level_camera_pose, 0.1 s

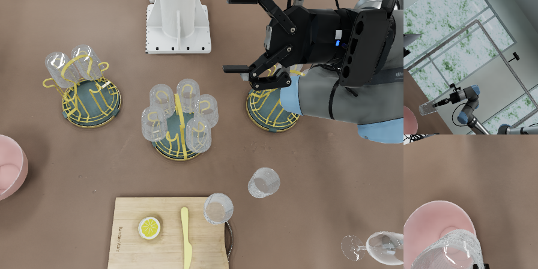R -677 588 240, 22 94 -27, -97 25 6, 8. L 50 273 272, -100 1 -5, -3 -82 57, 88. Camera 815, 6 91 41, 100 -7 0
R331647310522594473403525506008 L513568318400501495497418557088

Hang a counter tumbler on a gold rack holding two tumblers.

R354640293535586463407529480000 L513568318400501495497418557087
